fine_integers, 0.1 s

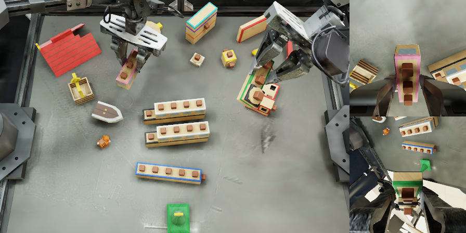R 37 -141 307, -35 59 -73, -28 -81 -52, 31. L 168 123 117, -21 10 -97, -41 -91 -1, 31. Camera -267 12 839, 38 0 -92, 1 -100 0
3690,-14116,30721,-24617,2121,5657,3125,16768,12320,11687,-29956,6427,3482,3113

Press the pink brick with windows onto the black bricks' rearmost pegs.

3681,-14119,30708,-24634,2120,5665,0,13332,10756,14560,-30788,4079,3348,0
